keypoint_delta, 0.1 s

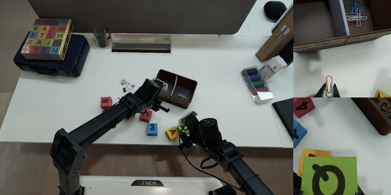R 168 779 208, -34 78 52, 84 0 55, 43. L 48 769 341, 43 81 40, 81 -14 -58, 6. Camera 895, 0 91 42, 100 0 0

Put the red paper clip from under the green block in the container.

R500500500504500503496500498 L530497514505489515514488509
